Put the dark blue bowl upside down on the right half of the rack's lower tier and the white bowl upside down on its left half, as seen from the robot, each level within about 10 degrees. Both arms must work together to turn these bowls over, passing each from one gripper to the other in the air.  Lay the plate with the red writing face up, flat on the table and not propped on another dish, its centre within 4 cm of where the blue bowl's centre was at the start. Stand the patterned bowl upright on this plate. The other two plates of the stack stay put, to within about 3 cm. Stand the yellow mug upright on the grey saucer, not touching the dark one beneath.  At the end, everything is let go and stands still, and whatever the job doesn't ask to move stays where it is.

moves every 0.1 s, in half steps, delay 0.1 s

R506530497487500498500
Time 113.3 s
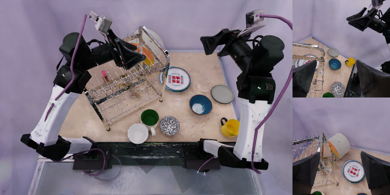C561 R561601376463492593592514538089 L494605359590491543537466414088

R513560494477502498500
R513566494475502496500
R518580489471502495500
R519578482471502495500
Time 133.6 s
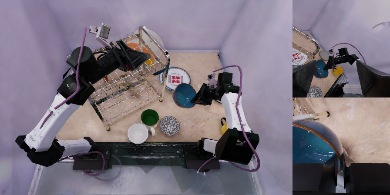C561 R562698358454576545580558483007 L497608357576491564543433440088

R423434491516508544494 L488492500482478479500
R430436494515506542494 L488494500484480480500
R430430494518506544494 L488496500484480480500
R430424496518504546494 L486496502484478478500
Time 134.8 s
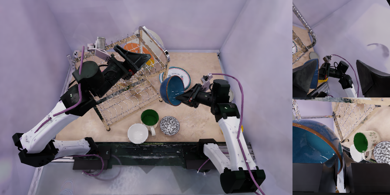C561 R536671350427538557543590495007 L497609352561492579534413465088

R458398501524502545494 L484504501482478479500
R466406504523502541494 L486502500484480480500
R465398500526502542494 L486504500482480481500
R470390501528504546494 L484506501482478479500
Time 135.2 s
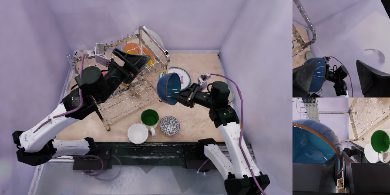C561 R529662347420523556527596500007 L497610351556493583529408473088

R474402504527506540494 L484506501485480482500
R476394504528508544494 L486512498482480481500
R481384507529510548494 L484512501482478479500
R488398512526512544494 L486510500485480482500
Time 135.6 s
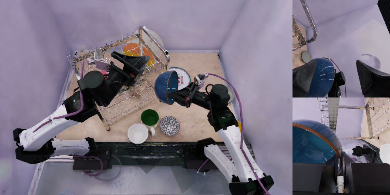C561 R523652343415507552512599505007 L497611349550494587522404481088

R490392510528514546494 L487510498485482482500
R492392512529514548494 L487508498487482484500
R492394510529514548494 L489512498487486486500
R492402510524514546494 L491514497488486490500
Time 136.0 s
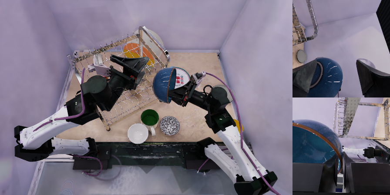C561 R519644340413492548497599510007 L497612348545496589515402488088

R495412515522514543494 L490512500490488492500
R497422517519514539494 L490510500493488493500
R502430522516516536494 L492512501493490495500
R506442525513518530494 L492510501493492497500
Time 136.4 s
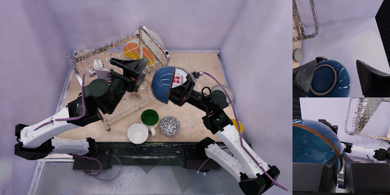C561 R515637338412481544486598515007 L497613347542497591511401491088

R508448523511518527494 L492508499496494499500
R506454521508518525494 L494508499496494501500
R503454518510514525494 L498510498496494501500
R501456518510514525494 L497510496496496501500
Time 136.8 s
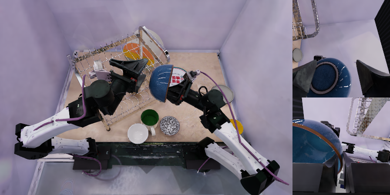C561 R512637338412480543484598513007 L497613346542497591509401493088

R506456521510516525494 L498512498496496503500
R512456522510518523494 L496512501496496503500
R516456522510518523494 L496512503496494503500
R520456521510518523494 L496512503497494505500
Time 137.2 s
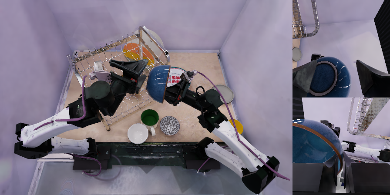C561 R511637338411479541483598512007 L497613346541497591508401493088

R520456523510518523494 L496512503497496505500
R520456521510518523494 L496512503499496504500
R518458521512518520494 L496512503499496504500
R517462517511516518494 L498512502499498506500
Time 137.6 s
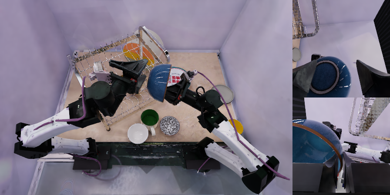C561 R511636339413476544480597513007 L497613346540497592508401494088

R515464514511514514494 L498508500
R511470506510510510494 L500504500
R509478503509506507494
R506484497507502505494
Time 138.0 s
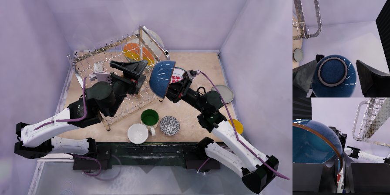C561 R513633341417470548476596517007 L497615346540499592510401494088

R501492496
R499498496
hold
R498506500
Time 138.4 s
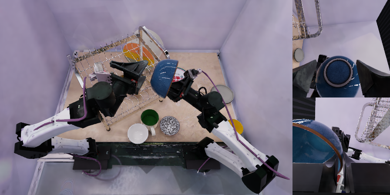C561 R513631341418467547474594520007 L497615346540499592510401495088

R498506498
R498506498
R498506498
R498506500
R498506498
R498506500
R498506500
R498506500 L504496501499498494500
R498504500 L509496505499498492500
R498504500 L513494506496498490500
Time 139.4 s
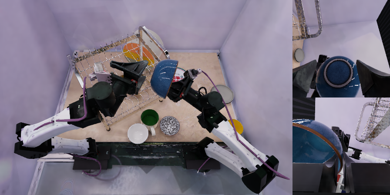C561 R513631340418468547474595519007 L497615346540499592511401494088

L517494507496498487500
L521490506497496482500
L521486502497496480500
L522484498499496482500
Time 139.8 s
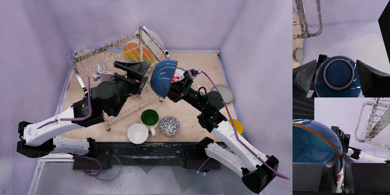C561 R513632340418469547475595518007 L500616347540500592510401496088

L520484497497496484500
L514482498500496486500
L510480498500496486500
L510482496500496488500
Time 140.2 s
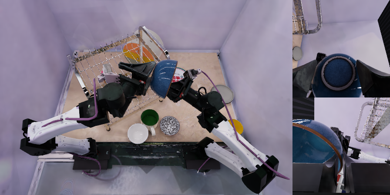C561 R513632340418469547475595518007 L504616346540500592508400496088

L510484496500496488500
L511484496500498490500
L510486498498498490500
L506486499498498490500
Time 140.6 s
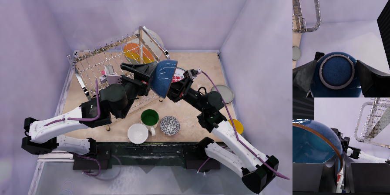C561 R513632341418469547474595518007 L505616346539499592508400496088

L506486499498498490500
L504486497500500490500
L504486497500500490500
L504486497500500490500
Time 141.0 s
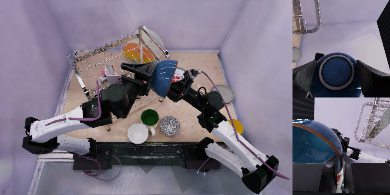C561 R513632341418469548474595519007 L505616346537499593508400496088

L504486497500500490500
L504488497500502490500
L504488497500502490500
L504488497499502492500
L504490497499502492500
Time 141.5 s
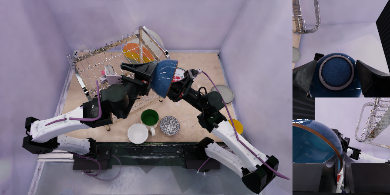C561 R513631341418468547474595519007 L505615346537499593506400496088

R500504500 L504494497
R498506500 L504494497
R498506500 L504496497
R498506500 L504496497
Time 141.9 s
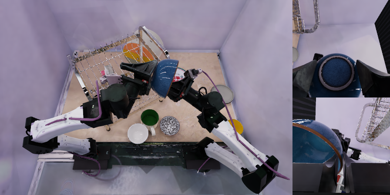C561 R513631341418467548474594520007 L505615346536499593504400497088

R498506500 L504496497
R498506500 L504496497
R498506500 L504496497
R498506500 L504496497
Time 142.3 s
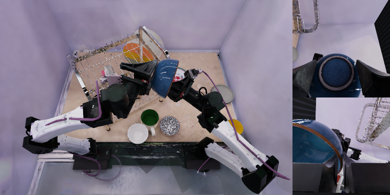C561 R514630341419467548473594520007 L505615346536499593504400497088

R498506500 L502498498
R498508502 L502498498
R496508501
R496508501
R496508503
R498506502
R498506502
R498506500
R498506500
R498506500 L506498497
R498504500 L509498494
L507498495
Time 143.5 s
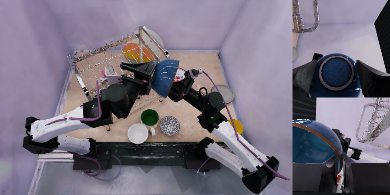C561 R514631340419467548473594519007 L505615346537499593504400497088

L508498497
L506500497
L506498497
L506498497
L506498499
L506498499
L506498499
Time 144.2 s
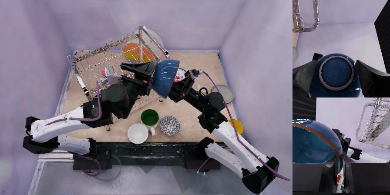C561 R514630340419467548473594519007 L506615346537499593504400497088

L506500497
L506500497
L506500497
L506500497
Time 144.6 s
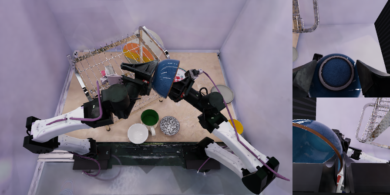C561 R514630340419467548473594519007 L506615346536499593504400497088

L506500497
L510498496
L513500494
L513500494
L513500494
L513500496
R498504500 L513502496
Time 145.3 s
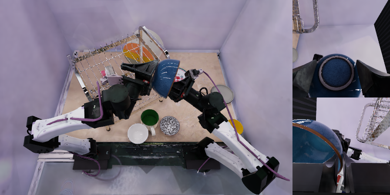C561 R514630340419467548473594520007 L506614345535498594504400497088

R498504500 L513502496
R498504500 L513502496
R498504500 L513502496
R496504501 L513502496
R496504499 L513502494
R496504499 L513502494
R498504500 L513502496
R498504500 L513502496
R498504498 L513502494
R496504499 L517502493500506500500
R496504499 L521502490500506500500
R496504499 L521502490500506500460
R496504501 L521504492500506498460
R494510501 L517502493499508496460
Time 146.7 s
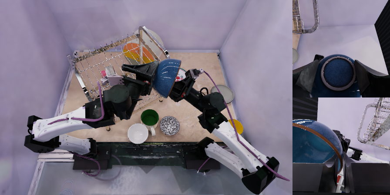C561 R515627340421463548470593523007 L507615345534499594506400497051

R489524504492496491494 L513494492501508494460
R489528504492496489494 L511494494501508494460
R487534504490496488494 L509494492501508494465
R483544509487496484494 L509494494501508496486
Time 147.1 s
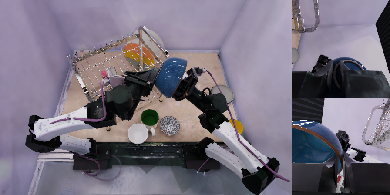C561 R516624339422458547467591526007 L507615345534499594505400497006

R482550511485496484494 L507496495501506496495
R480552512485496482494 L505498495
R480552512485496482494 L505498495
R480552512485496482494 L505498495
R480552512485496482494 L505498495
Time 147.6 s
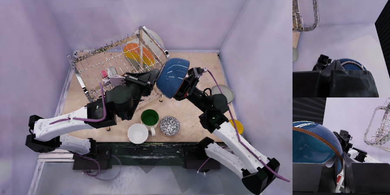C561 R516623338422457546467590527007 L508615345535498594505400497000

R480552512485496482494 L505498495
R480554514485496482494 L506500497
R480554512485496482494 L506500497
R480554512485496482494 L505500495
R480554512485496482494 L505500495
R480554512485496482494 L505500495
R480554512485496482494 L505500495
R480554512485496482494 L506500497
R480554514485496482494 L505500495
R480554512485496482494 L505500495
R480554512485496482494 L505500495
R480554512485496482494 L505500495
R480554512485496482494 L505500495500504500540
R480554512485496482494 L506500497500504500540
R480552514485496482494 L506502497500504500540
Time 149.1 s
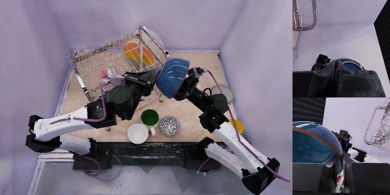C561 R515625338420461546469592525007 L507612345535496594500400496038

R486540513488500488494 L510516498499504508540
R488538512488500490494 L512518498499504508540
R488534514488500492494 L514524498498504513533
R492524514491502495494 L522538498497504517510
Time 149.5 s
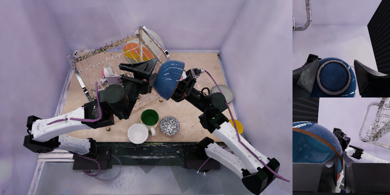C561 R515628338419464546472593523007 L505609344535494594496400495083

R494522513493502495494 L522540500497504519500
R494520513493502497494 L524542500495504519500
R494518513493502497494 L524542500495504519500
R494518513493502497494 L524542500495504519500
R494518513493502497494 L511540502497504519500
R494518513493502497494 L501540506497504519500
R494518513493502497494 L493540507495504519500
R494518513493502497494 L493542507495504519500
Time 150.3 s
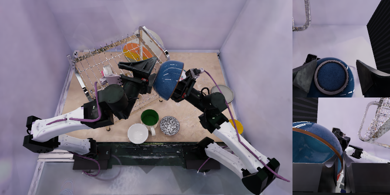C561 R514628338418465546472594522007 L505609345536493593496400494088

R496518513493504497494 L487540504495502519500
R498514513494504499494 L482538503496500515500
R500512510496504499494 L478534502496500515500
R502508512496506501494 L474532503496500513500
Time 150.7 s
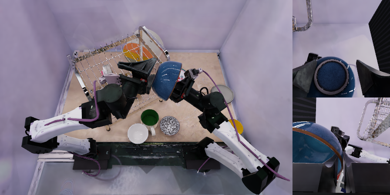C561 R513630338416467544474594520007 L504611344538495592498400495088

R502504512498506500494 L470526503496498513500
R504502513498508502494 L466524504496496511500
R506498513498508502494 L468522504496496511500
R506498513498508502494 L470520505495494509500
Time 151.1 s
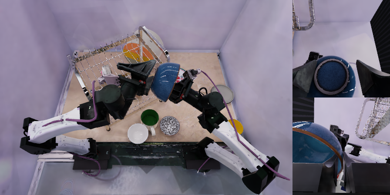C561 R512631338416468543474595520007 L504612344540495592500400495088

R508494513498508502494 L471516507497494509500
R508494513498508502494 L471516507497494509500
R506494513498508502494 L471516507497494509500
R506494511498508502494 L471516507497492509500
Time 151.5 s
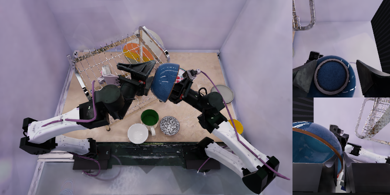C561 R512631338416469544475595519007 L504613344540496592500400495088

R508492511499506504494 L472514505497492507500
R508490509499506504494 L473512507497492507500
R507488507501506506494 L475508508499490506500
R509486503503504506494 L479504510499490504500
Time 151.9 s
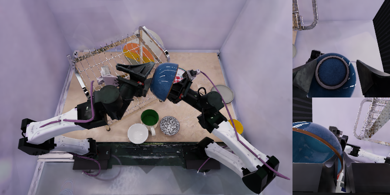C561 R512633340416471546476596517007 L502614343542498591502400496088

R508484497505502505494 L484502511500490502500
R506482489507498505494 L488500510500490502500
R503482483507494505494 L490500510500490502500
R500478476511492504494 L493504509501492504500
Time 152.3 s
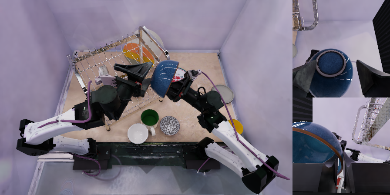C561 R513636345419474553478597514007 L500612343541496591499400496088

R498466464515486505494 L506518511499494508500
R503450457520486509494 L514522508498496511500
R503450461520488511494 L515522505498498511500
R504452465520490511494 L513520504498500511500
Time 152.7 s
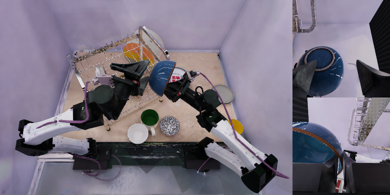C561 R513637344418476552479597512007 L500613344538496592500400496088

R505456473516494509494 L505512503499500508500
R503468483511496506494 L498504500
R501482494
R498490500
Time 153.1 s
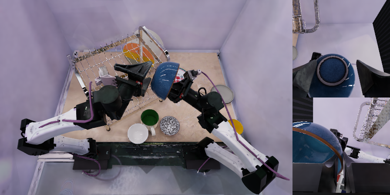C561 R513632340417469547475595519007 L501615344538498592503400497088

R499496504 L498496498
R499500506 L498496498
R499502508 L500496498
R498506511
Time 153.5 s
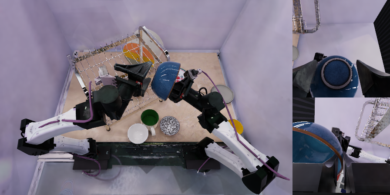C561 R513631339417468546474595520007 L501615344538498592504400497088

R500506510
R499508508
R501506506
R501506506
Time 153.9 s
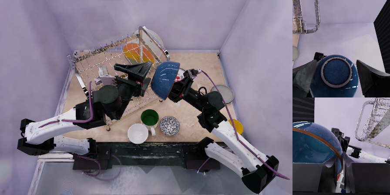C561 R513631340417468546474595520007 L501615344538498592504400497088

R501506504
R501506504
R500504502
hold
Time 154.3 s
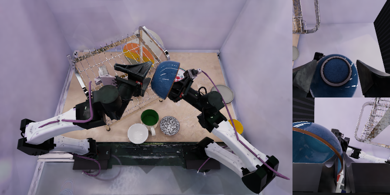C561 R513631340418469547475595519007 L501615344538498592504400497088

hold
hold
hold
hold
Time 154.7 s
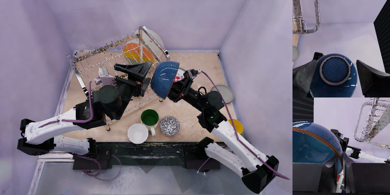C561 R513632341417469547475595518007 L501614344538498592504400497088

L499498504500500502500
L502498510503500506500
L502498514503500508500
L507504519504500511500
L520508511502502512500
L531512503502502510500
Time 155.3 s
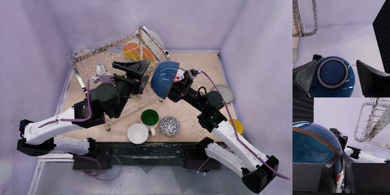C561 R513632341417469547475595518007 L499612346536497593505400495088

L536516498499504508500
L534518496499502508500
L530512495
L528508495
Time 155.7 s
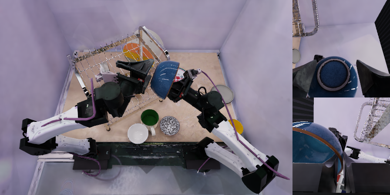C561 R513632341417469547475595518007 L503614346538498593508400495088

L526508496
L524508498
L518506499
L513504502
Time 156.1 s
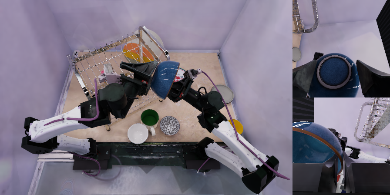C561 R513632340418469547475595519007 L505614345538499592509401495088

L513504502
L513506502
L513506502
L513504502
L513506502
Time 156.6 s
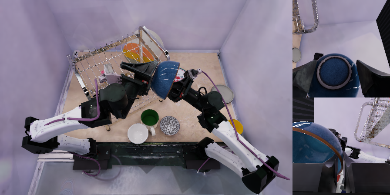C561 R513632340418469547475595519007 L505614345537498593509401495088

L510504500
L508502499
L508502497
L508502497
